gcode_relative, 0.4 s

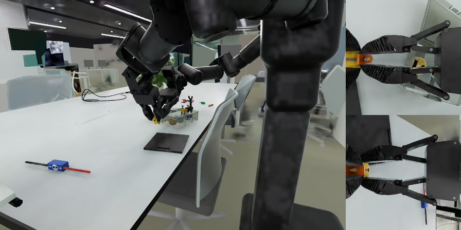R 445 144 77, 0 87 -50, 100 0 1, 14. L 445 176 73, -1 -50 -87, -100 0 1, 24. Camera 89 833 297, 38 -89 -28, -92 -39 -1

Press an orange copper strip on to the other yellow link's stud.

T1 G91 G1 X-0.6 Y-1.1 Z0.7 A0.0 B0.0 C0.0 S0.0
T2 G91 G1 X-0.3 Y-1.0 Z0.2 A0.0 B0.0 C0.0 S12.2
